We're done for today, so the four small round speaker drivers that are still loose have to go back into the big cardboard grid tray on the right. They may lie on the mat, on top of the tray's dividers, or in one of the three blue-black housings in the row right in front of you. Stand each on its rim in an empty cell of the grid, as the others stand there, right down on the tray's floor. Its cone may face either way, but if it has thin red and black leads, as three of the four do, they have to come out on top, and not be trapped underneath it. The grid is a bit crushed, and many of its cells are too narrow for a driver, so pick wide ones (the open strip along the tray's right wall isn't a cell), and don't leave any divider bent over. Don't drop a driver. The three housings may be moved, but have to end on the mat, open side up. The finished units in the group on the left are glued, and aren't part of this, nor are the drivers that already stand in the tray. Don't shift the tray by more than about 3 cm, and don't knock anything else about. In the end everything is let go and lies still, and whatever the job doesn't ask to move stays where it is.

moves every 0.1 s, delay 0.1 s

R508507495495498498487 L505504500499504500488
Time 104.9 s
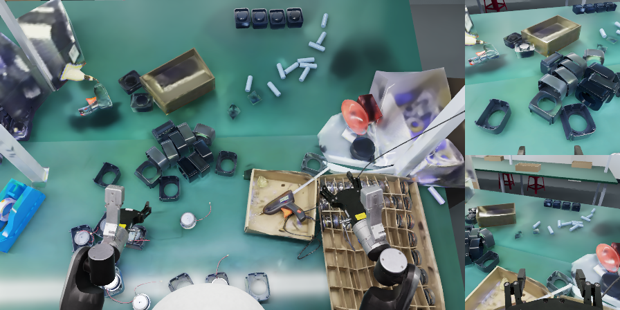C565 R567749357470525592595497531070e570776232 L428785350509560579599501488070e401771228

R515513490491497497487 L510508499497508500488
R525518485489498496491 L513510499496508501492
R527521483489498496500 L515510498496507502500
R522517487492499496500 L513508498497506501500e483491509
R521517486492500497500 L512508498497505501500e482490510
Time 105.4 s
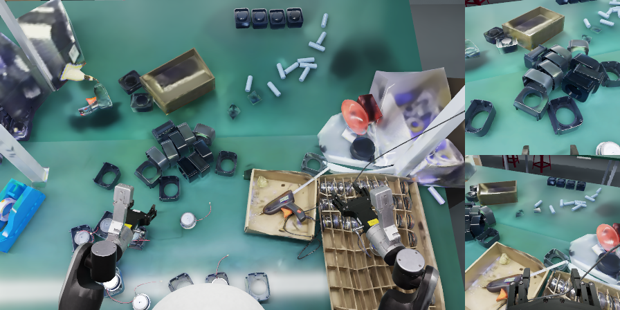C565 R575756351468539586593498536057e580771229 L434789349518564575597500477059e397769231

R523519483491500497500 L512509498497505503500
R526520483491500497500 L515508497497505502500
R525521482491500497500 L515508496496505501500
R526521481491500496500 L516509495496505501500e491494513
R527521480491500496500 L518509495496505501500e489492514
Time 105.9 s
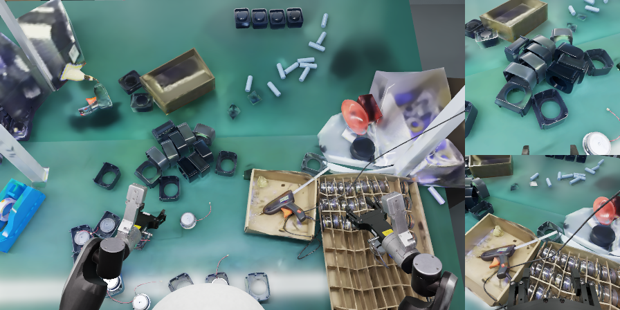C565 R586765343469553579593499537057e587765223 L442793347523569569595500469059e393767235

R518513488494500497500 L508505498498503502500
R518514488494500498500 L509504497498503502500
R521517484492500497500 L513507495496504502500
R527521480491501496500e516479485 L518508494496505502500e494494516
R517512488494500498500e513483489 L511504497498503501500e488490514
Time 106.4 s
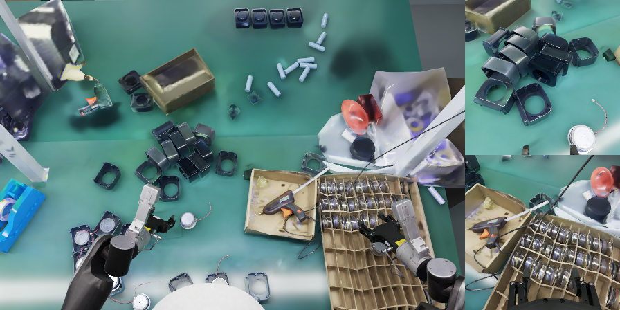C565 R596774335472564572593499537057e593759218 L449797345526574563593500462059e391765240

R518514487493500497500 L507504497498504502500
R522517483492500497500 L512506495496505502500
R525519481491500496500 L516507493495505502500
R522517483491500496500e515478493 L515505495496504502500e498494517
R518514486491500497500e515477495 L513505496496504502500e493490518
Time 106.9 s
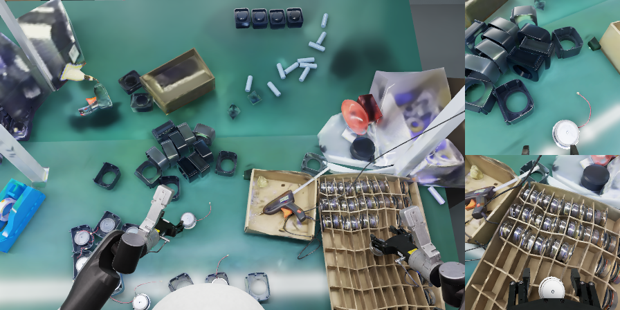C565 R606782327475574562593499538057e598751214 L455800342528578556589500455059e390764246

R517513487492500497500 L507504498497504503500
R513510490494500498500 L506503498498503502500
R509505494497500499500 L505501499
R507504495497500498500e508486499 L504501498498502501500e492489512
R507504495496500498500e510483500 L504502498497502501500e489485516
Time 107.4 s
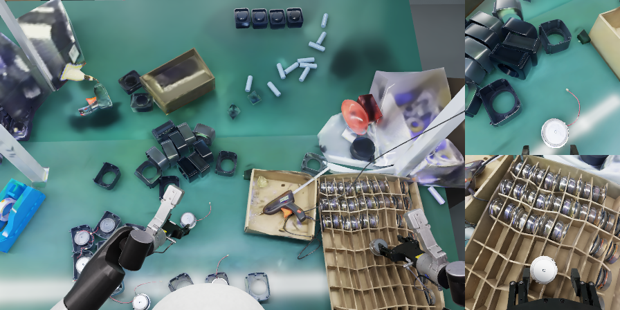C565 R612786323478581555593500538057e603744212 L460801340529581550587500451059e389761251

R507505494495499498500 L499501501499502503500
R507504496496499498500 L501501500499502502500
R506503496496500498500 L502502499498502501500
R505504496496500499500 L503501499498502501500e493487514
R505504496496500499500 L504501499498502501500e491484516
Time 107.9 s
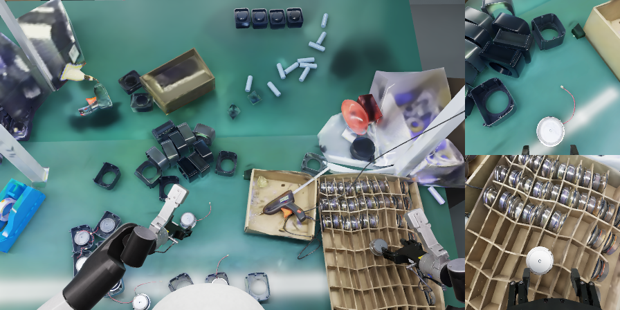C565 R615789320480585549592500538057e606739213 L461802339529584546585499448059e386758256

R504502498e506488501 L498500502
Re504491500 L499500502
R502501499 Le497496503
Le497496503
L498500501
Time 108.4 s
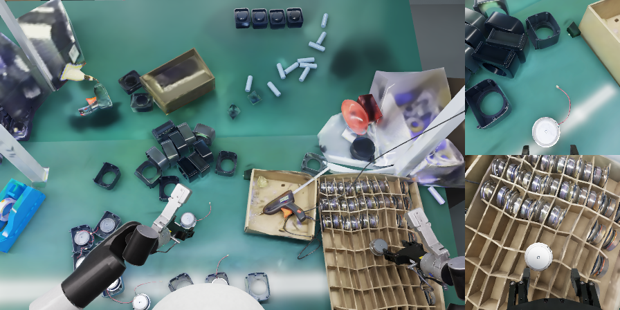C565 R616789320480587546592500538057e608736213 L462802339529584545584500446059e384754260

hold
hold
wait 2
R490506499 L502504504
R481510498 L504507508
R481509498 L505505506
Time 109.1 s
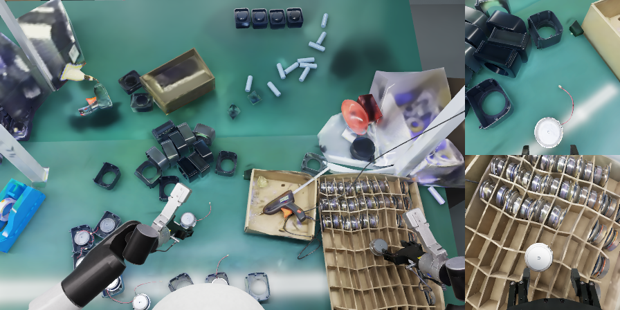C565 R614791320481587546592499538057e607736213 L462804340528585545585500447059e384753261

R490509503 L505508506e497489513
R495512506 L506511507e497487515
R497509505 L500508506
R497507505 L502506505
R497507505 L504507505
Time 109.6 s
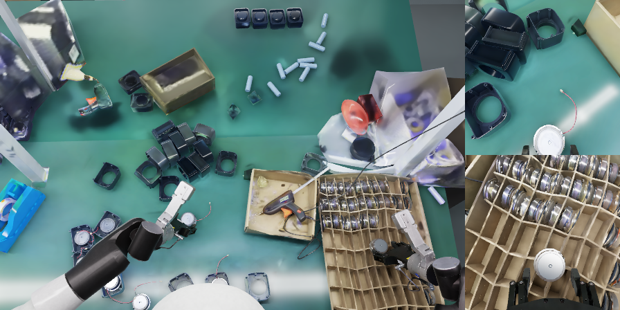C565 R610796321481587546592500538057e606739213 L463808343528585545585500447059e384750265

R497506504 L504506503e500493508
R498504504 L504504502e498491509
R498505504 L501504504
R498504503 L501504503
R498504503 L503504503
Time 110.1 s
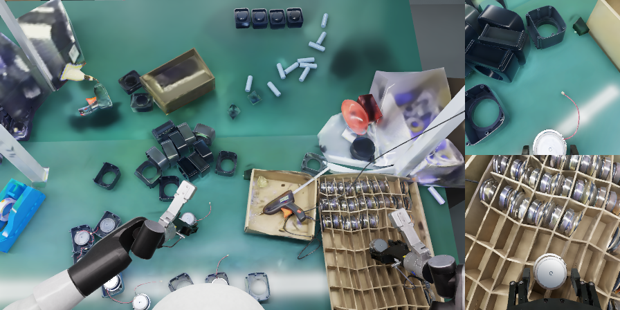C565 R609799322481587546592500538057e606740215 L464811344528585545585500447059e384748268

R498504504 L504504503
R498504503 L503503502
R499502502 L503502501e499494506
R499501501500500500472 L502500501500500500471e499494506
R499500501500500500472 L499499502500500501471
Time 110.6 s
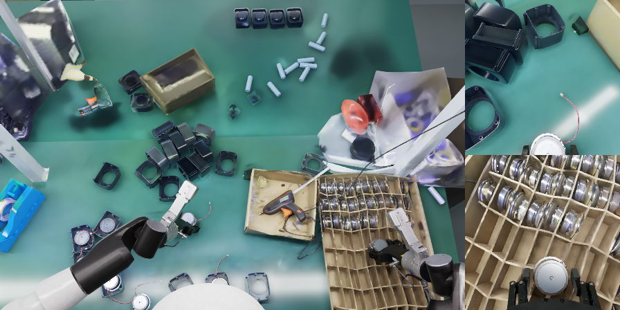C565 R609801323481587546592500538053e606741215 L466813345529585545585500447054e385748269

R499500501500500500481 L500499501500500500480
R499500501500500500481 L501500500500500500486
R499500500500500500480 L501500500500500500486
L501500500500500500486
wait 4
R500493500 L500495500
R500487500 L500490500
R493476500501497501490 L500484501
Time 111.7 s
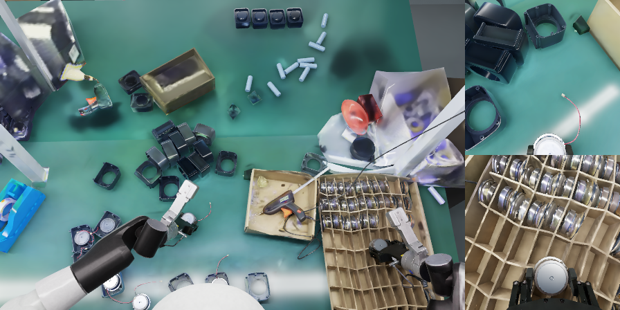C565 R609799323481587546592500538049e606740215 L466812345528585544585500447045e385747270

R487469498501494501490 L498481502
R486468497500493500490 L498481502
R479476495500490500490 L507479498502501497490e494490503
R471483493500487500490 L516477493503502494490e493491501
R477490494500490500490 L512483494502502496490
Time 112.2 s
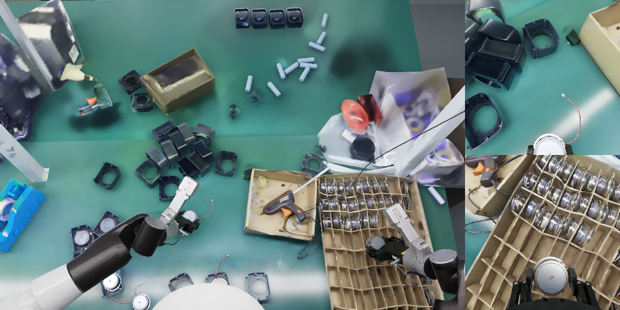C565 R600787321474586543587502549049e608736215 L468803344532584545584497446045e384745271

R476496493500490500490 L516488492502502495490
R470501491500488500490e503488497 L524488489503502492490
R470502491500488500490e504487497 L525490486502502492490
R472506490499489500490 L526493485501502492490
R469508489499488500490 L530493484502502492490
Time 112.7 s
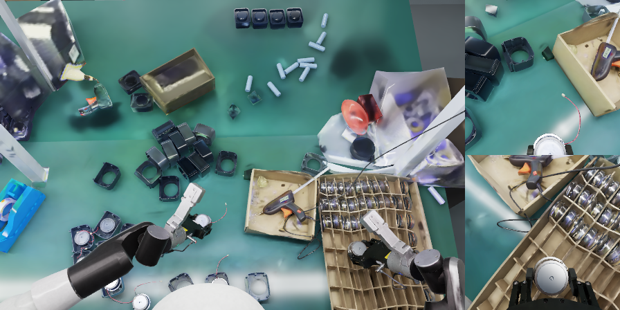C565 R587786317465586537576502565049e610731214 L479797339542578547581490443045e383746270

R467510489500487500490 L532494482502503491490
R468512489500487500490 L533496481501503491490
R469513488499487501490 L532498481501503491490
R468513488499487500490 L534497480501503491490
R480509493500492500490 L522499486500502495490
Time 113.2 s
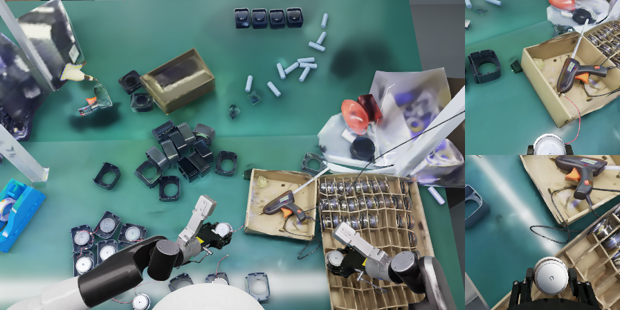C565 R571791311458586528560503580049e611730215 L495795331556568547577479439045e387751268

R480509492500492500490 L523498487501501494490
R476513490501491500490e505492506 L528498486502501492490
R470515488500488500490 L535499479500503491490
R480511490499492500490 L523499486500502495490
R482510492500493499490 L522499488500501495490e512513494
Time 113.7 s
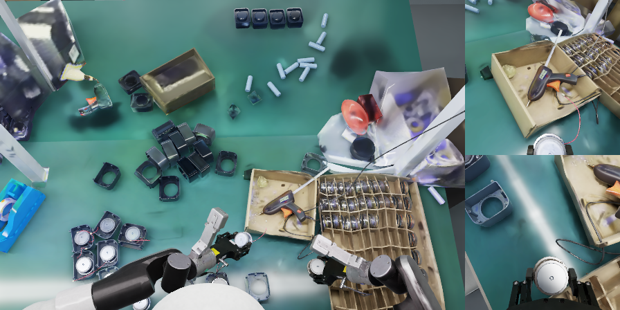C565 R559797306454586521546503589049e613727218 L508793324565560547572471437045e392756267

R478513491501492499490 L527499487501501492490e515516491
R474515488501490500490 L533499482500501490490
R478514490501491500490 L531501482500501491490
R482513492501493499490 L528500484500502492490
R486511494501494499490 L523501487500501494490
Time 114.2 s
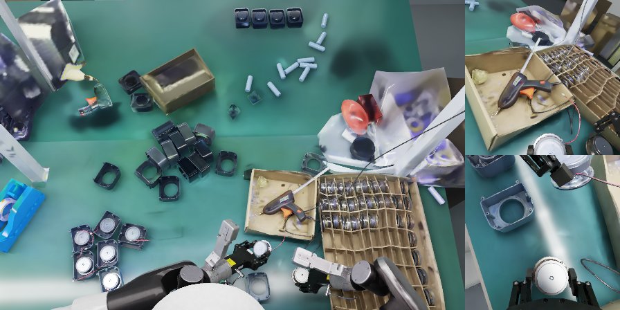C565 R549804302452586516534501594049e614724223 L522793318573550546566463435045e399763264

R490507495501495499490 L516500491500500495490
R496507498 L514500492500501495490
R498507500 L511500494501501495490
R500506501e499504501 L510500494501500495490
R501505502e499504500 L508501495500500496490
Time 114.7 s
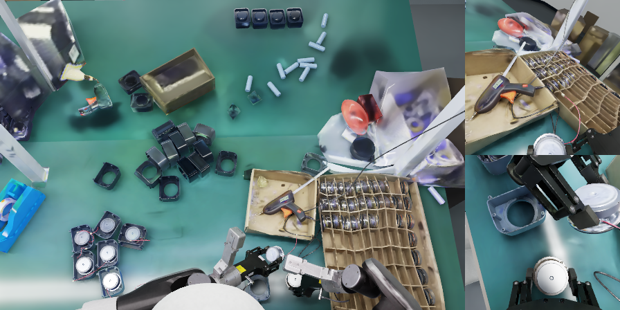C565 R545809300452587515529500596049e615723227 L530792314578542546562457434045e403766262

R501504502 L507501495
R501504502 L506500497500500497490
R501503501 L504499498
R501504501
R501506501
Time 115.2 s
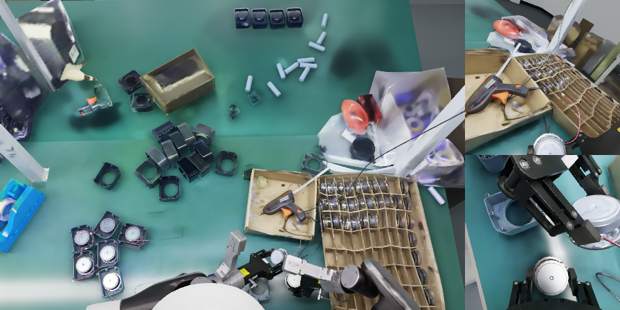C565 R545811300452587515529500596049e615724227 L533793312580538546560454434045e404767261

R501504501
R501501502
R501500502
hold
hold
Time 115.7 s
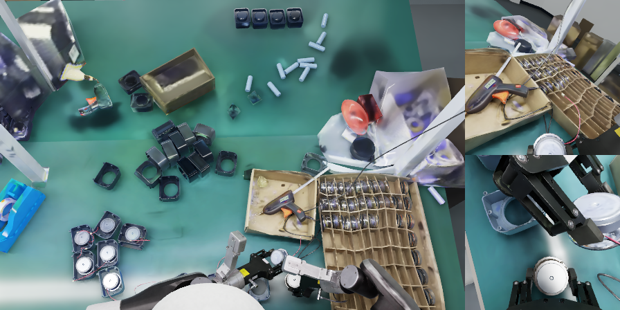C565 R545812300452587515529500596049e615724228 L533793312580538546560455434045e404767261

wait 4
R500500500500500500514
R500500500500500500509
R500500500500500500506
hold
hold
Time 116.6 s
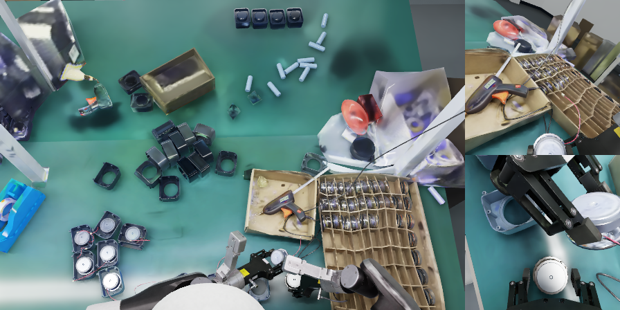C565 R545812300452587515529500596057e615724228 L533793312580538546559454434045e404767261

hold
R500491500 L501500500
R500482500 L502501500
R499473499 L503501500
R499469499 L503501500
R504474501497504503483 L504501499
R509481503494507505483 L505502499
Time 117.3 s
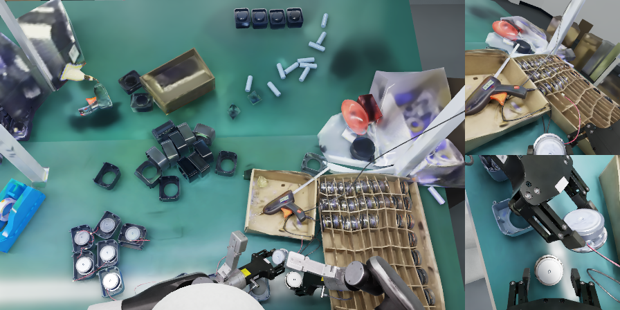C565 R545802300452587514529500596057e615724224 L534792312580538546559454434045e405767261

R513487506492511506488 L505502499
R513488507491512506500 L505502499
R513490507490514507500 L505502500
R512490507490515507500 L506502500
R511491507491516508500 L506502500
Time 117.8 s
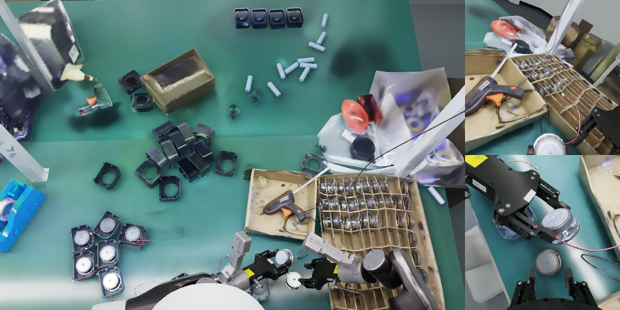C565 R551794302445583510547521586040e614727222 L537792312580538546559454434045e408768262

R511491507491516508500 L506501499
R509492506491516508500 L506501500
R507492507491515508500 L506501500
R505493508491515508500 L505502500
R504493508491516508500 L505502500
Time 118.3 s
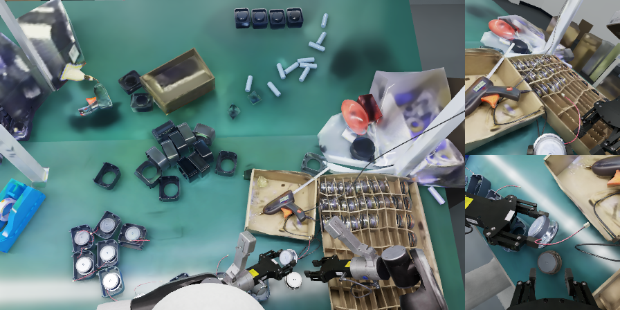C565 R554790305437577512562540567040e612730220 L539792312580538546559454434045e410769262

R502493507490516508500 L505502500499500500490
R501493507490515508500e498505499 L506501500
R500494508491514508500e498504499 L505501500
R502497505491513507500 L504501500
R500497504495509505500 L503501500
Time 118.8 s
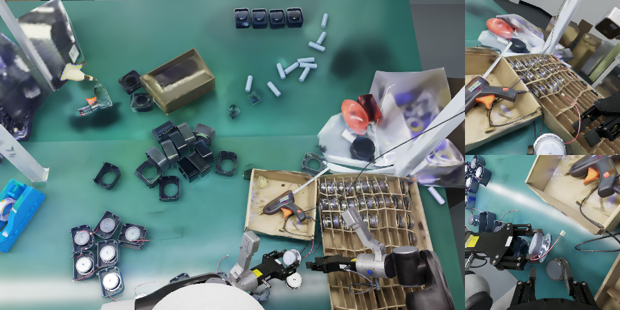C565 R555787309431570518570560538040e610735220 L542793312581537546559453434045e413770262

R499496505494510506500 L503501500
R500496505491513508500e508482500 L504502500
R503500503489514507500 L503502500
R502501501488513506500 L503501500
R501500500493507504500e502493499
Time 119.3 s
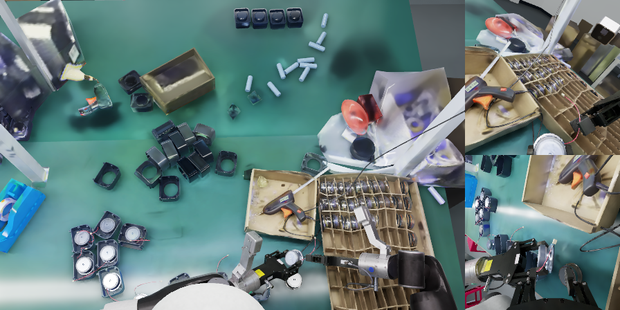C565 R555785312427564523568572516040e611733219 L543793312581538546559453434045e414770263

R502501499e502493500
hold
hold
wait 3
R494503503
R488505505
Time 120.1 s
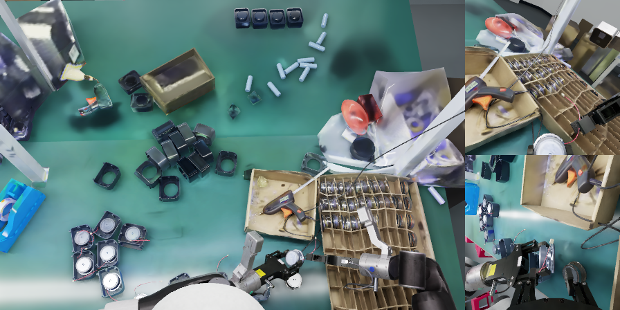C565 R555785312426563524566575507040e612731219 L544793312580538546559453434045e414770263

R485508504
R486508503e510477514
R488507502e511473514
R491509497
R492507498
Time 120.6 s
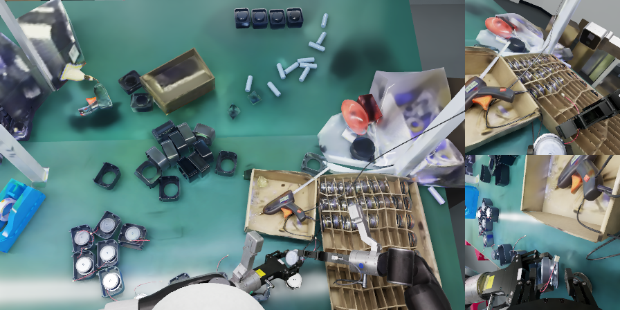C565 R550788315426563525566575507040e615725224 L544793312580538546559453434045e414770263

R493505499
R493504500e504488509
R495503500e504488507
R495504498
R494504499
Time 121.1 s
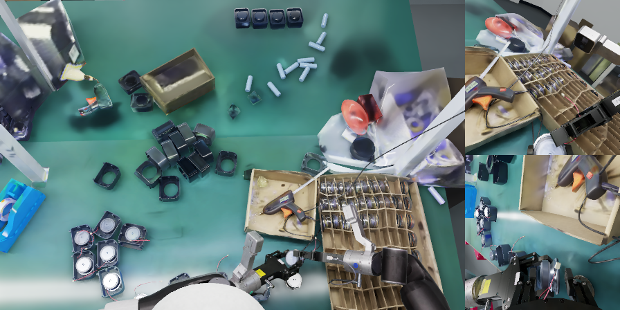C565 R547790315426563524566575507040e616721228 L544793312580538546559453434045e414770263

R495503499
R497501499500500500470
R498500499500500500470
R498499499500500501479
R499500499500500500485
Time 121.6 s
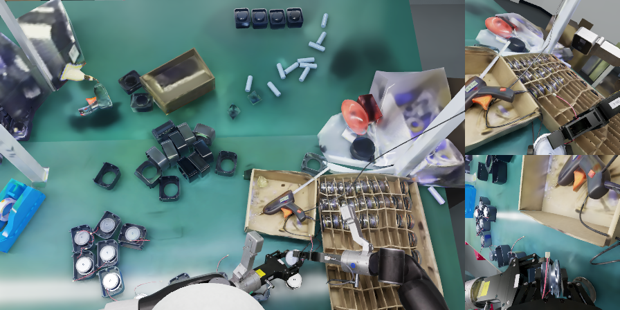C565 R546791315426563524566575507026e616720229 L544793312580538546559453434045e414770263

R499500499500500500485e501496502
R499500499500500500485e501496502
hold
hold
hold
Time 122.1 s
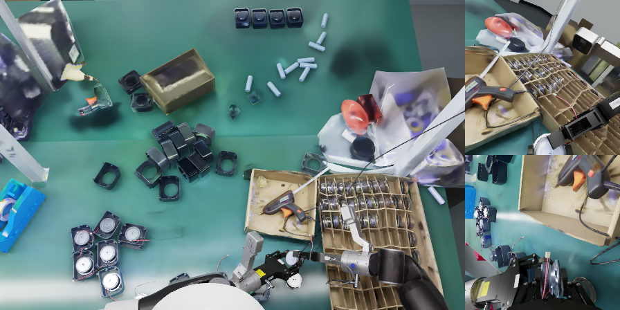C565 R546791315426563525566575506026e616719229 L544793312580538546559454434045e414770263

hold
L500500500500500500514
L500500500500500500508
L500500500500500500505
hold
hold
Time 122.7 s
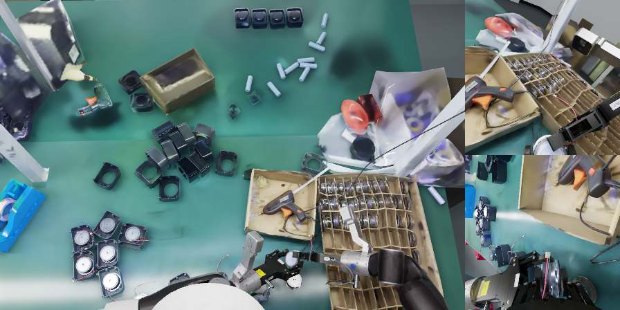C565 R546792315426563524566575506026e617719229 L544793312580538546559454434053e414770263

hold
R502502501 L496495500
R504504501 L492491499
R517504500502500497490 L490495498501504503500
R527502499504500495490 L491500497503508505500
R534498499505501494490 L493502497505511506506
R537497498505501492490 L494505496506512507506
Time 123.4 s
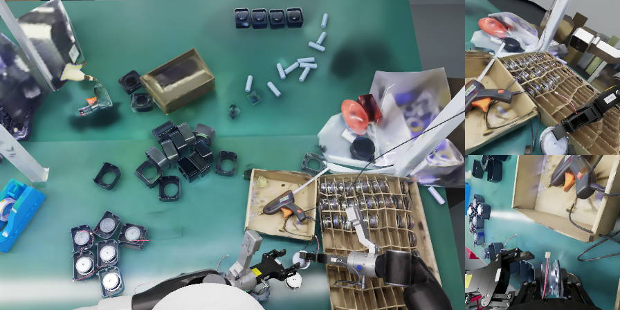C565 R552792314429566526570571511026e616720226 L541791311582540540556457429053e411767266

R528497499504501494490 L496505497505509506500
R528497498504501494490e497495487 L496506497504509506500
R534497496504500492490e497492485 L497508495504511506500
R535499495504501491490 L495509498505510507500
R535500494503501491490 L496510497505510507500
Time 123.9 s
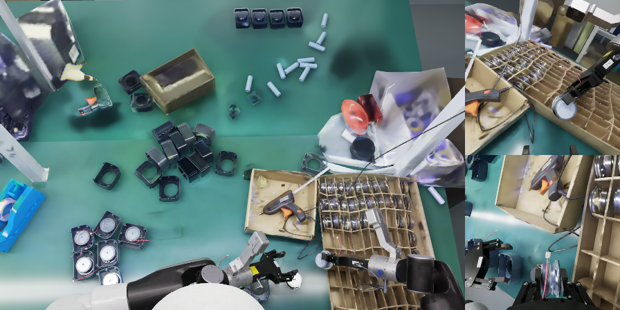C565 R568790314438572531578560517026e614721217 L540793308585545528544469416057e408762272

R536499494503501490490 L497510495505510507500
R537499495503501490490 L496510496505510507500
R537500494502501490490e497493489 L496510495505510508500
R539500494502501489490 L496510496505510508500
R538500493502501489490 L498509495504510507500
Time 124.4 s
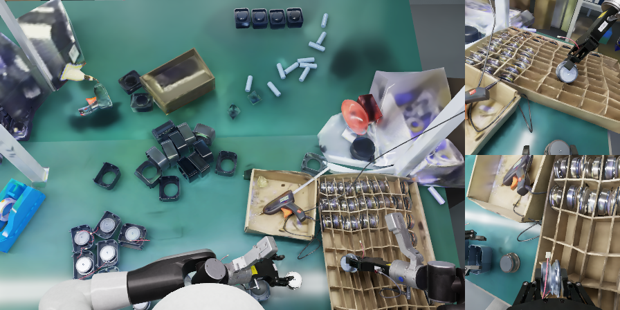C565 R586790311452580535588544520026e612719211 L539797305583554517531481407057e407757279

R538500492500501488490 L498509495504511508500
R538500492499501487490 L498510495505511508500
R533500493499501488490 L499508496505509507500e507492510
R530501493498501488490e498504496 L498508496504509507500
R526502493497501489490e498505498 L499506496503509506500
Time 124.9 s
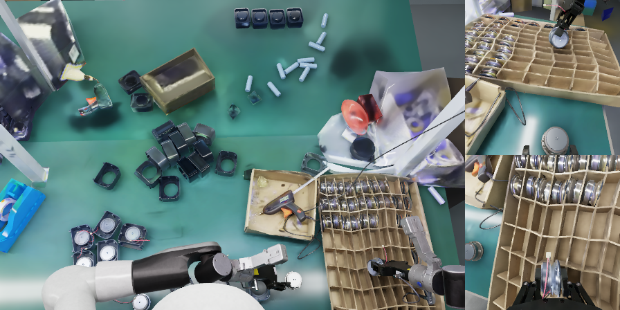C565 R602789309468588536594526521026e611716208 L538800303578562507517490402057e410752285

R519499497498501492490 L498506498503507506500
R516500497498500493490 L499505498503506505500
R511500498499500495490 L499504499502504503500
R509502498498500495490 L499503499502503503500
R510503497497500494490 L498504499502504504500
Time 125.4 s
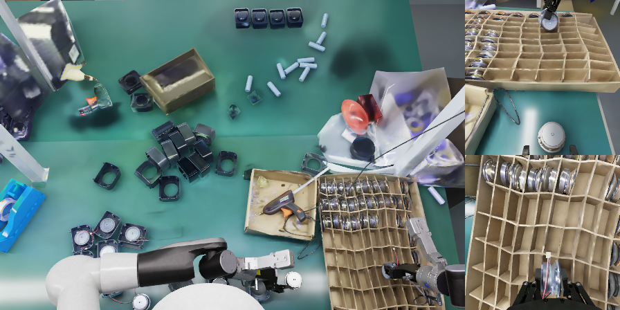C565 R612790306482593532597512519026e611717208 L538802301573568501505496400057e413747290

R509502498498500494490e500505502 L499503498502505504500
R508501498498500494490e500506501 L499503500502504504500
R505501499498501496490 L499503499502503503500
R506502499498501495490 L499503499502503503500
R507502499498500495490 L498504499501504504500
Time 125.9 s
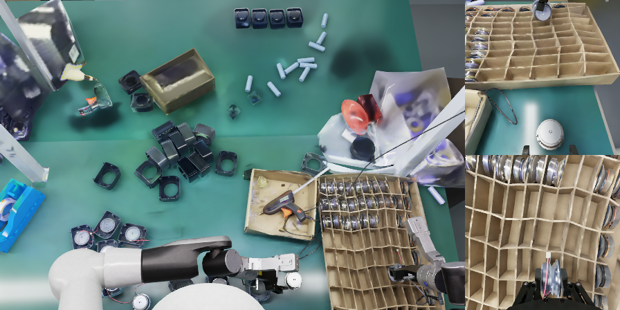C565 R616791305492596528598503518026e611717209 L538803300569572499499499400057e415744293

R504501499499500497490 L499503500501503502500
R502501499 L499502501
L499502500
L499502500
L498502500
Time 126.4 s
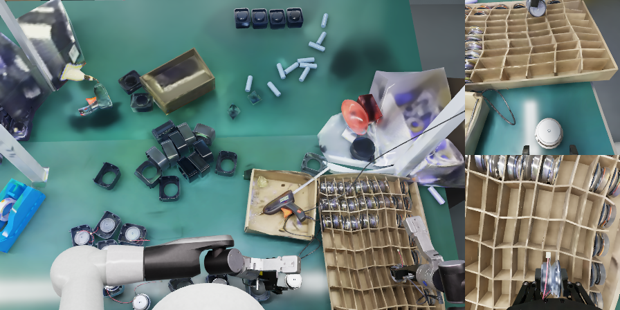C565 R617791305495596527598500518026e612717210 L538803300568574497496500400057e416743294

hold
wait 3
R500503500 L503501500
R499506500 L507502499
R499507500 L510503498
R500507501 L509503498
